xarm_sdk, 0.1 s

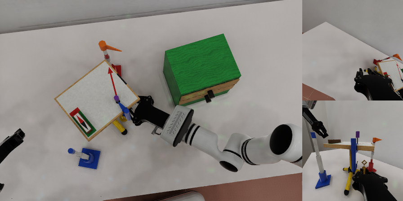R 406 29 83, 66 70 -27, 72 -69 0, 14. L 341 296 231, 52 -8 -85, 30 -92 27, 27. Camera 171 13 935, 25 -6 -97, -23 -97 0
right.set_servo_cartesian([405.6, 29.1, 82.8, -179.7, -74.2, 46.0])
right.set_gripper_position(189)
left.set_servo_cartesian([341.4, 296.5, 231.0, 162.3, -26.9, 26.3])
left.set_gripper_position(365)

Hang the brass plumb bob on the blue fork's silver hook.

right.set_servo_cartesian([405.1, 30.8, 83.6, -180.1, -74.4, 46.7])
right.set_gripper_position(0)
